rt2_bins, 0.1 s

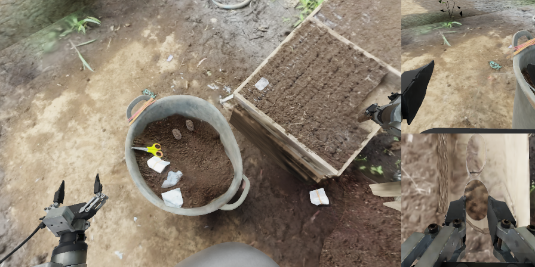R 396 -788 360, 23 -52 -82, -93 -36 -3, 19. L 544 214 443, 96 -14 -25, -15 -99 -2, 92. Camera 349 -78 992, 33 -14 -94, -38 -93 0

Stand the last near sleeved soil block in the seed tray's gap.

0 129 128 124 128 128 128 255 128 128 128 128 128 128 0
